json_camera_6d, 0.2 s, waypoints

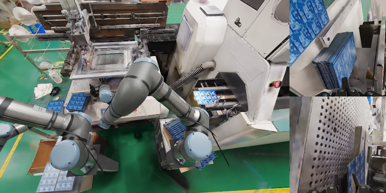R -355 -119 983, -36 -40 84, -18 -86 -48, 24. L -726 128 905, 45 -39 80, 24 -81 -53, 0. Camera 998, 2 -56 -83
{"right": {"position": [-0.355, -0.119, 0.983], "rotation": [-0.917, 0.321, -0.237, -0.177, -0.859, -0.480], "gripper": 0.024}, "left": {"position": [-0.726, 0.128, 0.905], "rotation": [-0.858, -0.435, 0.272, 0.243, -0.812, -0.530], "gripper": 0.000}}

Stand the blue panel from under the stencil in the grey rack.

{"right": {"position": [-0.357, -0.121, 0.987], "rotation": [-0.917, 0.322, -0.237, -0.177, -0.859, -0.480], "gripper": 0.024}, "left": {"position": [-0.726, 0.128, 0.905], "rotation": [-0.858, -0.435, 0.272, 0.243, -0.812, -0.530], "gripper": 0.000}}
